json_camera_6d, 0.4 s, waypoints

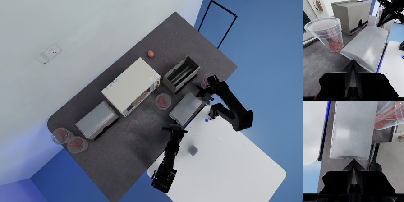R 335 -40 1299, -49 23 84, -76 -58 -28, 0. L 165 147 1250, 12 -66 74, 99 15 -2, 0. Camera 1314, 0 -26 -96
{"right": {"position": [0.335, -0.040, 1.299], "rotation": [-0.423, 0.778, -0.464, -0.761, -0.583, -0.284], "gripper": 0.000}, "left": {"position": [0.165, 0.147, 1.250], "rotation": [0.096, -0.733, -0.673, 0.989, 0.148, -0.021], "gripper": 0.000}}

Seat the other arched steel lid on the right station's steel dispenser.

{"right": {"position": [0.337, -0.057, 1.254], "rotation": [-0.400, 0.770, -0.498, -0.756, -0.584, -0.295], "gripper": 0.000}, "left": {"position": [0.174, 0.120, 1.205], "rotation": [0.087, -0.723, -0.685, 0.989, 0.147, -0.030], "gripper": 0.000}}
